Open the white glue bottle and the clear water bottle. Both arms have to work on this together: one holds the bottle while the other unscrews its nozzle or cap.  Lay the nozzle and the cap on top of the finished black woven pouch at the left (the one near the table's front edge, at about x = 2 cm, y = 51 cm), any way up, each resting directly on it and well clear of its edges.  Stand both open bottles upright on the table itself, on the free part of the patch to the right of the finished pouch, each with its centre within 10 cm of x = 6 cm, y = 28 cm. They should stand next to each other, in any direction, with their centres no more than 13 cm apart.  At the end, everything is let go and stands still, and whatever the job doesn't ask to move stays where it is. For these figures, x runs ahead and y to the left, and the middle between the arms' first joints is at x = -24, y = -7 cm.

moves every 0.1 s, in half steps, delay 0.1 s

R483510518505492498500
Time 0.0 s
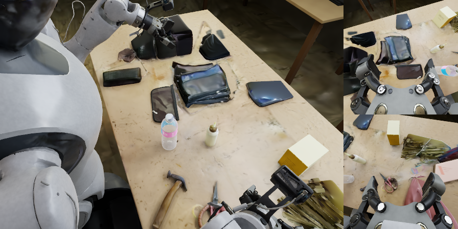C551 R567641291563562546559502419121e470649234 L508629451582556507508500400121e395642433

R466522537508486496500
R455532546510484497500e447502482
R452532549510482495500e445498477
R448538546508480496495
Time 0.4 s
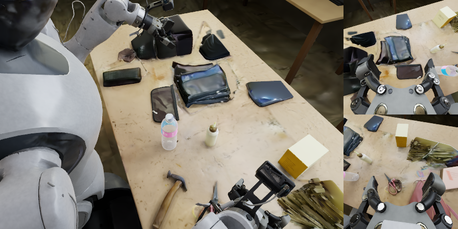C551 R561644298560557556566504425121e463650233 L508629451582556507508500400121e395642433

R448538548510482497495
R450534548511482498495
R450534548511482498500
R452534547510482497500
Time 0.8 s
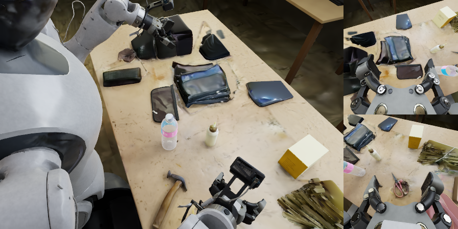C551 R551650308554550568576506435116e453651233 L508629451582556507508500400121e395642433

R450534548510482497500
R450532548511482498500
R450534548511482498500
R452536549510482497495
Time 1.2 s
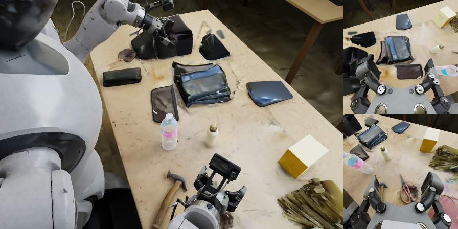C551 R542656318546543578584507447116e445653235 L508629451582556507508500400121e395642433

R452534549510482497495
R452532549512482496495
R452534547512482496500
R450534546511482498500
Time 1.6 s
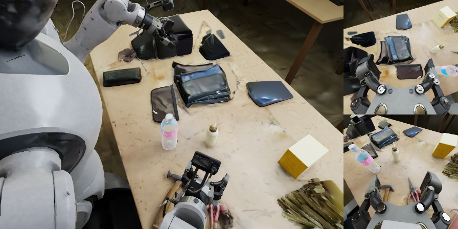C551 R532662328537535586591506459110e440654238 L508629451582556507508500400121e395642433

R452532547510482497500
R452532549510482497500
R452532549511482498500e505496491
R452532549511482498495e514494484
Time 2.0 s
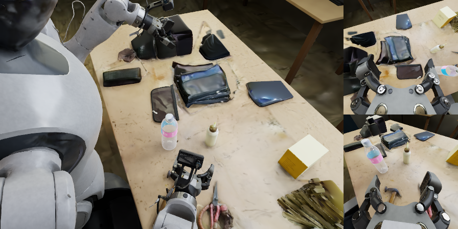C551 R523668338526526593596505471110e437655241 L508629451582556507508500400121e395642433

R450538546508480496495
R452532547508480494495
R456528548510482495500e529500491
R473518531507490498500e536492476
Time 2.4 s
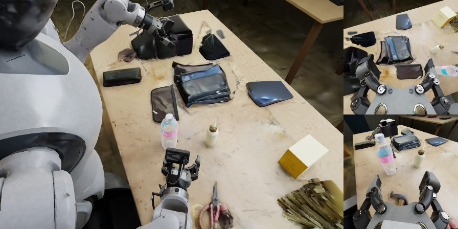C551 R513673347514519597599503485105e439655240 L508629451582556507508500400121e395642433

R474522521503490499500
R473518524503488497500
R472518526505488498500e529500495
R483512519505492498500e532494488
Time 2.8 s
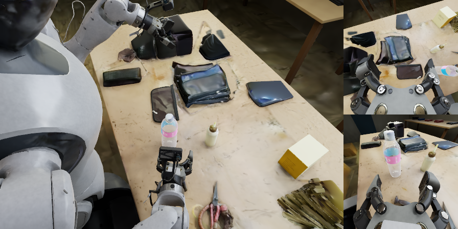C551 R507677353507514599600502492104e444654238 L508629451582556507508500400121e395642433

R485516514501494498500
R487510514501494498500
R489506513503496499500e521496494
R492506510503496499500e525494489
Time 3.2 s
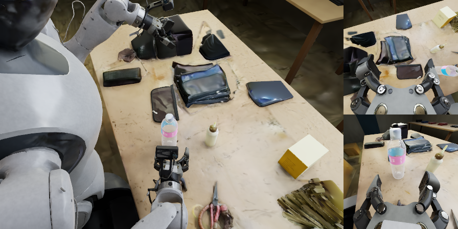C551 R504679356503512599600501497104e448654237 L508629451582556507508500400121e395642433

R489510507
R493508508501496498500
R493504508
R493504508503498499500e518496496
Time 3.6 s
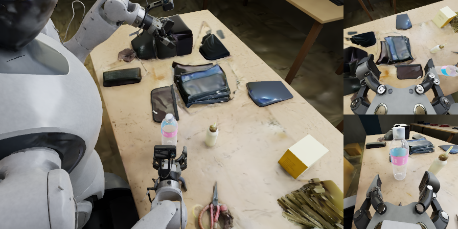C551 R503680357501511599600500499104e451654237 L508629451582556507508500400121e395642433

R494502506e520494492
R496506501
hold
hold
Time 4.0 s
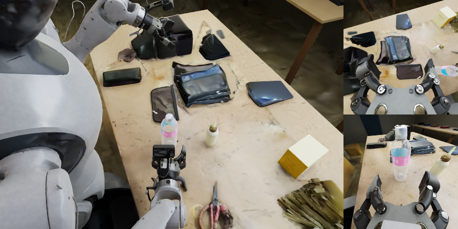C551 R502681358500510599600500500104e454653236 L508629451582556507508500400121e395642433

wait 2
R500512523
R499524546
R496526560
R497524558
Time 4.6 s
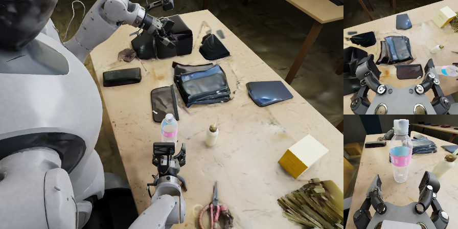C551 R502684364500511599600499500104e454656240 L508629451582556507508500400121e395642433

R498514537
R499508534
R499510534
R498508535
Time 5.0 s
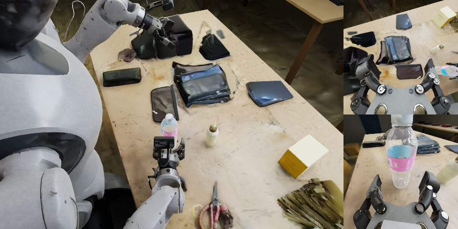C551 R501688372500510599600500500104e456659247 L508629451582556507508500400121e395642433

R499504523
R500502519
R500504519
R500504519
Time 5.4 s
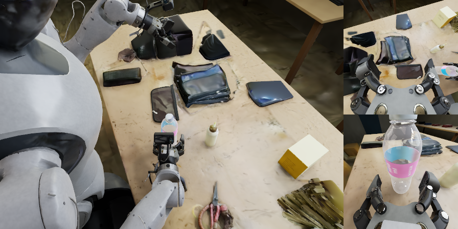C551 R501689376500510599600500500104e456660251 L508629451582556507508500400121e395642433

R499504515
R500504513
R500502513
R500502513
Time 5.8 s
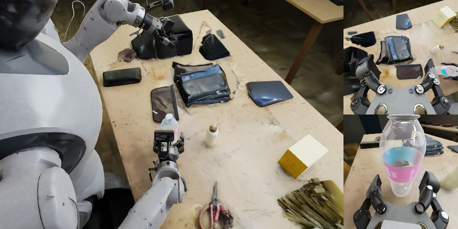C551 R501689379500510599600500500104e457661254 L508629451582556507508500400121e395642433

R499502510
R500502506500498500460
R501500504500498500460
R499500502500500500460
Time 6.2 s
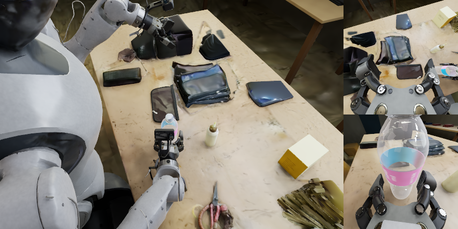C551 R501690380500510599600500500082e457661255 L508629451582556507508500400121e395642433

R497500501500500500477
R497500501500500500481
R497500501500500500482
R497500501500500500482
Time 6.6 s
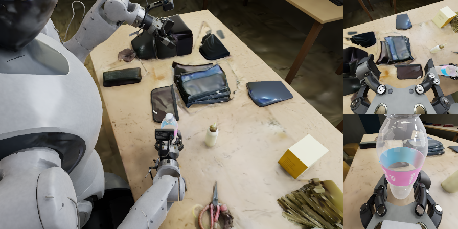C551 R501690381500510599600500500069e457661255 L508629451582556507508500400121e395641434

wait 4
R499472504 L488502492504508514492
R497446508 L479504482508516526492
R497430516 L476498483511520529486e489422570
R494436523 L476500483509520530490e484408573
R485456544 L473504487510518533486
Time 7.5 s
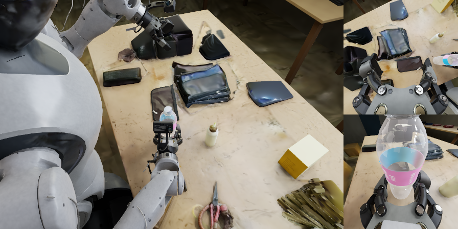C551 R500681383500511599600500501069e456662256 L504630447572569500496505400108e395632442

R481474557 L472504484510518533491
R475490566 L474500483511518531486e498400550
R477494568 L474500485511520531491e494382549
R475496567502502501490 L473502487512518532486
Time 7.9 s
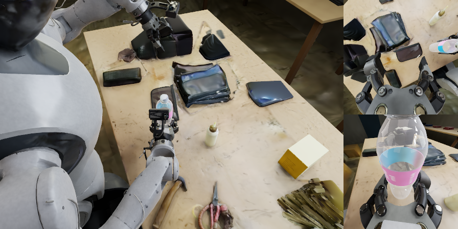C551 R496677394500511599600499500069e455663263 L498631442554584496480508402091e395614453

R475496567 L475502487512518532490
R473498567 L474500485511520531486e519398519
R477496568 L472496490511518531491
R477496568 L470496488512518532486
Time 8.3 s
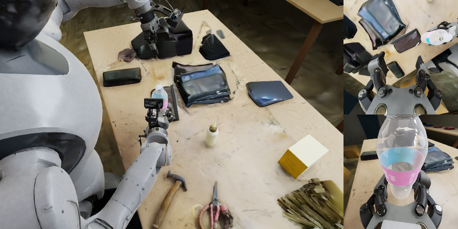C551 R491677407501511599600499499069e454664274 L493632438534594496466508406075e398595458

R477496568 L465496486513522536490e534380499
R475496567502502501490 L458498486515524543486e539360490
R475494567 L451498488515526548491e547348480
R482494540 L457494502516518539495e532368479
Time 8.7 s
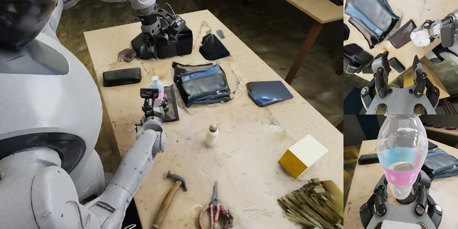C551 R486678420502511599600500498069e454663284 L490633433519598495453505412058e403582458

R488494536 L454502512516516533491e525388477
R489500538 L458508513514512528492e518416479
R484496541 L469514504510510520495e518448485
R491494526 L486510497505508510500
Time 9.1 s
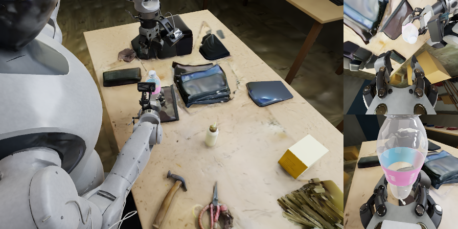C551 R483678428502510599600500498069e454662291 L483635432499600501443501418048e408567456

R495496520 L493514496499504502500
R495498520 L495520496499502497500
R494498519e515496512 L495522496499502497500e491486495
R495496515e518496508 L495518496e494478492
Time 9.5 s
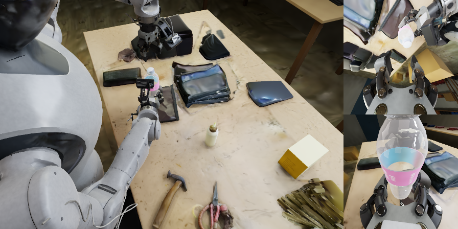C551 R482678432502510599600500498069e454661295 L481638432498600502441500419048e409565455

R498498512 L496510501498502499500
R499500510 L496510499
R498498512 L497512497
R496496511 L497514497499502497500e496484494
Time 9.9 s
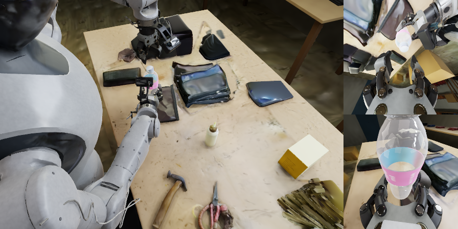C551 R481678434502510599600500498069e456660296 L481640431499600501440500420048e408563455

R499498510 L497512497e496478492
R500498506 L497504501
Re513500498
Re512500496
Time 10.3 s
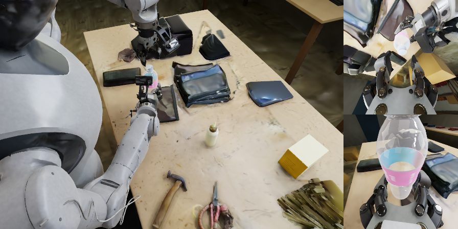C551 R480677436502510599600500498069e456660298 L480642431500600500439500420048e408561454

hold
hold
hold
L498520499
L496540499
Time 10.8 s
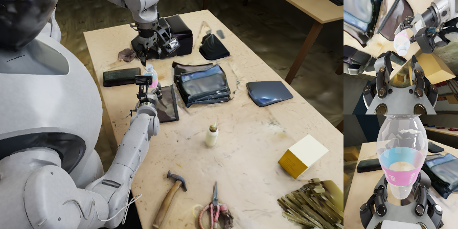C551 R480677436502510599600500498069e458660297 L481643431500600500439500421048e408561454

L492548499
L494544500
L496526499499500502468
L496510499499500502468e505492498
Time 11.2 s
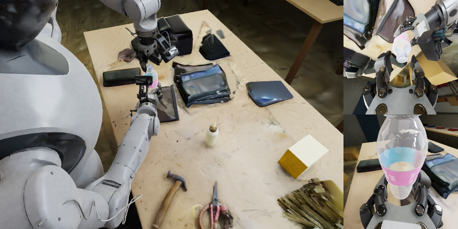C551 R480677436502510599600500498069e458660297 L480650431500600500439500421042e409562454

L500500500500500500479
L500500500500498500486
L500500500500500500486
L500500500500500500486
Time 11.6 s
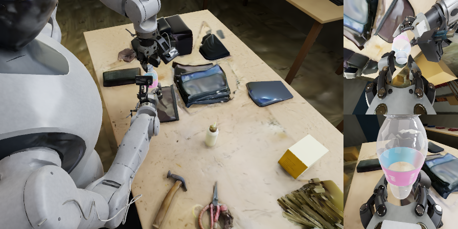C551 R480677436502510599600500498069e458660297 L480651431500600500439500420031e410561454

L500500500500472500490
L500500500500444500490
L498500499500436500490
L497498501500436500490
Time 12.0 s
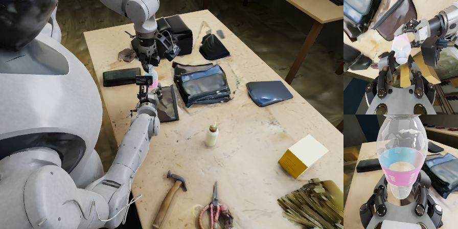C551 R480677436502510599600500498069e458660297 L480651431500600500463500407031e410561454

L499498502500436500490
L500500500500434500490
L500500500500434500490
L500500500500436500490
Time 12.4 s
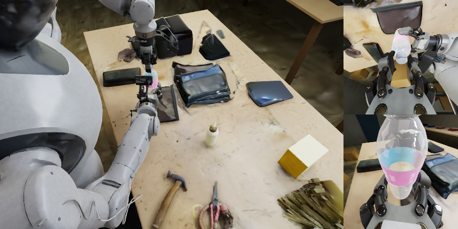C551 R480677436502510599600500498069e458660297 L480651431500600500511500401031e409562454

L502500501500436500490
L502498501500436500490
L501498503500436500490
L501498503501436498490
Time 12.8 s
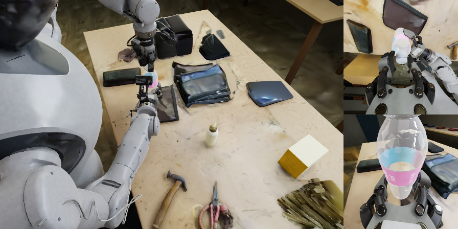C551 R480677436502510599600500498069e458660297 L480650430499600500556500417031e409562454

L501500503501434498490
R496496501 L495496509504428501490e530382436
R495494502 L494494513503418503490e528398438
R495494502 L493494514503412503490e523422446
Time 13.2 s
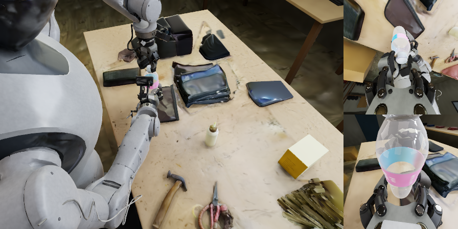C551 R481678436503511599600500497069e458660297 L481651429501600498583498444031e412552449

R495494502 L493482514504436501490e511438455
R497494503 L493470514506464502490e502448458
L498462512506492502490
R503508497 L501462509
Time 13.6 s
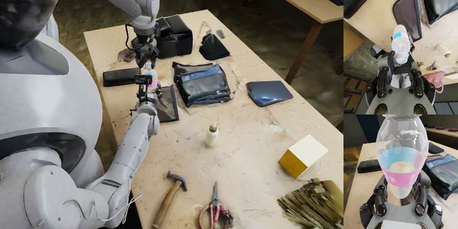C551 R480676436502509600600500499069e458660298 L480647430500600499596500473031e414541441

R503506497 L502478507e496478480
R503504497 L502492505e501482484
R503504499 L498498506
hold
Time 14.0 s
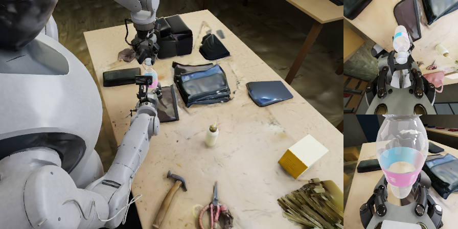C551 R480677436502510600600500498069e458660297 L480643430500600500596500473031e413537438

hold
hold
hold
R493502502 L486498523500516500490
R486506504500496500490 L472494543500530500490
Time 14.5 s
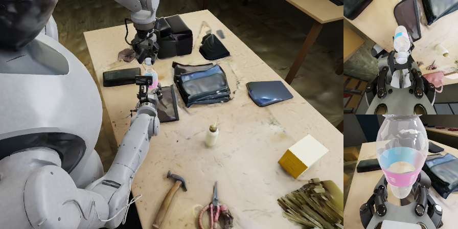C551 R480677436502510599600500498069e458660297 L479643432499600500596501471031e412537438

R481508506500492500490 L466494550499534497490e458498498
R483508507500492500490 L467494552499536497490e473472474
R483506507 L457496559501534503490
R480508508500494500490 L458498560502534501490
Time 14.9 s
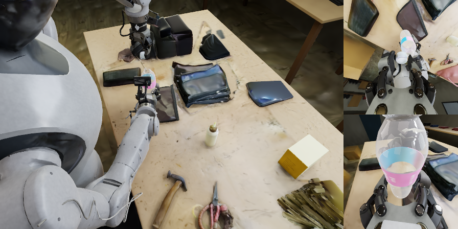C551 R477679437498510599600500502069e459659298 L473642441500600499584499446031e405538439

R478508507500492500490e518496504 L461504559502534501490
R481508506500492500490e522496503 L462512557500534500490
R484508505501494498490 L463526553500532500490
R484510505500494500490 L464534551500528500490
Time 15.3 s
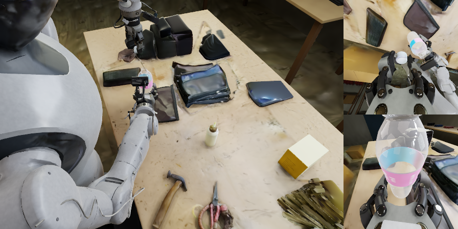C551 R474681438494510599600500506069e461659299 L465644453501600500567500426031e401537438

R481508506500494500490 L466544543499524502490
R483506507500494500490 L469550540499520502490
R481506506500492500490 L473558535499520502490
R483508507500492500490 L476560534500518500490
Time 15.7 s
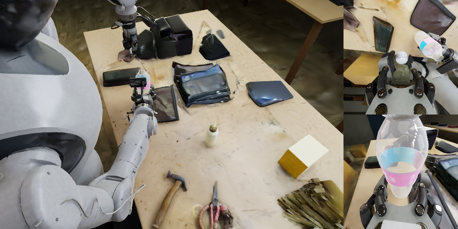C551 R470683439490510599599500510069e461658301 L459652462500600500552500415031e400541441

R483508507500494500490 L475562530500516500490
R481508506500494500490e516494508 L474562531499516502490
R481506506501494498490e518492508 L474562531497518501490
R488508504501494498490 L474562531498518499490
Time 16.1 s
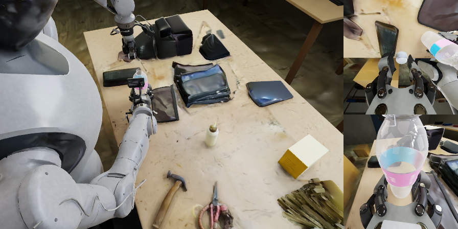C551 R467684440486510598599501514069e463657302 L455664468500600500540500408031e402546446

R490510503 L474562531500518500490
R490508503500496500490 L474560531499518502490
R490508505 L476560532499516502490
R492508504501496498490 L478560533500516500490
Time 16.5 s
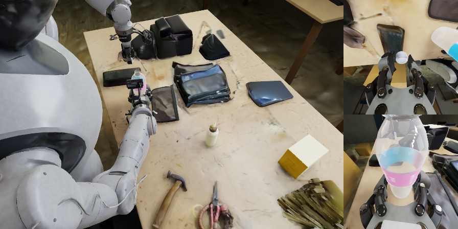C551 R465687441483510598599500517069e464656304 L450676475500600500526500404031e403554450

R492508504 L477562530498518499490
R495506502 L478558528498518499490
R496504501 L485536518500510500490
R497502501e515496501 L490534511500506500490
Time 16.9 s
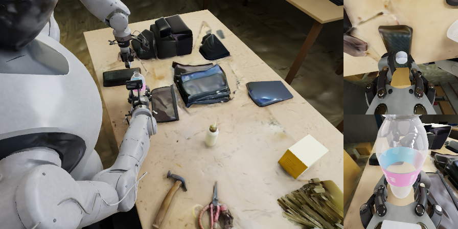C551 R464688441482510598598500518069e464655305 L445687481500600500514500401031e404562454

R500504500e516496501 L494536511500506500490
R501506498 L491534508500504500490
R501506498 L497528503
R500504500 L500526500
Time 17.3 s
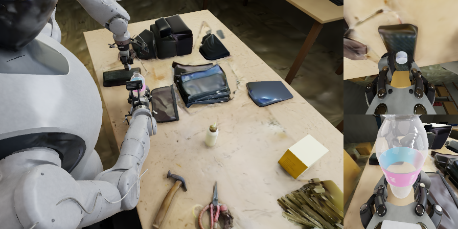C551 R464689441482510598598500518069e466655305 L444693484500600501510501401031e404567456

R500504500 L500524500
L500516500
L500512500
L503512499
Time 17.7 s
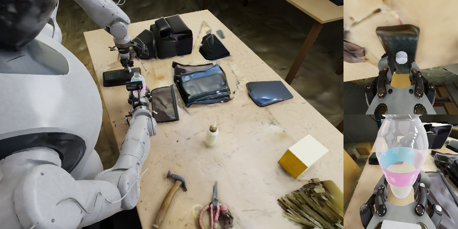C551 R464689441482510598598500518069e466655306 L444697484500600500510500401031e405570457

L503514499
L501514498
L500512500
Re513496500 L500510500
